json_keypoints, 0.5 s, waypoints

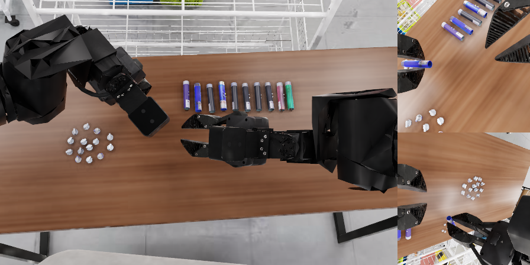R 419 -42 127, 34 66 -67, 92 -9 37, 19. L 509 50 101, 18 -17 -97, -58 77 -24, 13. Camera 145 -10 901, 34 -6 -94, -6 -100 5
{"right": {"points": [378.9, -121.4, 207.5, 401.1, -40.0, 120.0, 437.1, -43.5, 134.6]}, "left": {"points": [488.0, 70.8, 217.5, 499.6, 62.9, 97.2, 518.7, 37.5, 105.2]}}

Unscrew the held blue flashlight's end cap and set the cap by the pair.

{"right": {"points": [364.0, -180.7, 211.3, 388.5, -91.8, 132.0, 425.3, -100.0, 144.0]}, "left": {"points": [486.5, 10.0, 205.0, 513.1, 6.3, 87.7, 519.8, -12.2, 91.5]}}
